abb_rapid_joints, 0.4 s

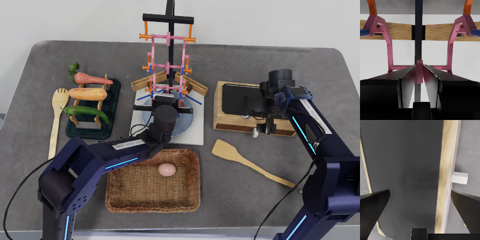R joints 1 106 85 -43 2 -85, 449 -295 120, 40 -3 -92, -91 7 -40, 86. L joints -40 117 67 35 -37 -10, 484 28 151, 97 -4 -23, 4 100 -2, 8. Camera -3 5 860, 48 -3 -88, 2 -100 4
T_ROB_R: MoveAbsJ [1.4,105.8,84.9,-42.9,2.2,-84.7], vmax, fine, tool0;
T_ROB_R: g_MoveTo 86.3;
T_ROB_L: MoveAbsJ [-40.1,116.5,67.2,34.9,-36.6,-9.6], vmax, fine, tool0;
T_ROB_L: g_MoveTo 7.8;

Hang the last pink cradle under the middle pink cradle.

T_ROB_R: g_MoveTo 87.0;
T_ROB_L: MoveAbsJ [-39.9,117.3,67.0,35.8,-35.9,-8.7], vmax, fine, tool0;
T_ROB_L: g_MoveTo 0.0;
